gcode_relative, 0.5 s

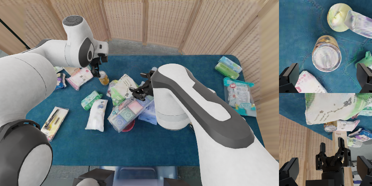R 514 59 281, 40 72 -57, -88 48 0, 75. L 624 291 159, 0 0 -100, -98 -19 0, 75. Camera 244 12 848, 36 5 -93, 12 -99 -1

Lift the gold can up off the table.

T1 G91 G1 X3.0 Y18.6 Z0.5 A2.0 B-0.8 C-0.1 S74.7
